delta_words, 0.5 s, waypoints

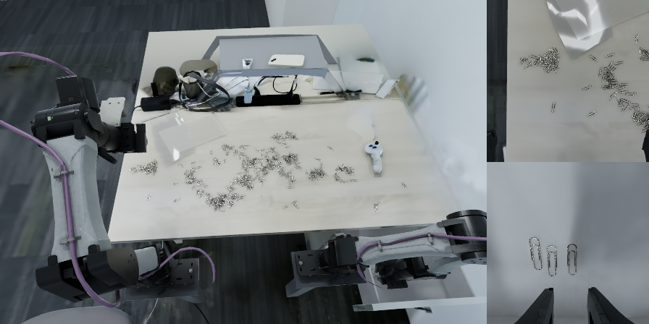R 484 1009 140, -7 100 0, 7 1 -100, 20. L -301 546 391, -2 87 49, 100 -1 5, 90. Camera 867, 0 85 52, 100 0 0

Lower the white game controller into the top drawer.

R right 3 up 176 away 18 tipaway 1 ccw 5 tipright 1 close 1 L right 0
